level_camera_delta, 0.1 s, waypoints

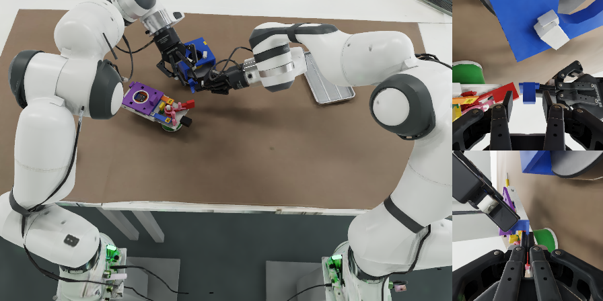R -71 930 687, -92 39 -2, 39 92 7, 4. L -102 915 708, 49 61 -63, 87 -39 30, 42. Camera 1031, 2 90 44, 100 -2 0

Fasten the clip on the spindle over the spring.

R500500500500500500496 L502501502502499499499
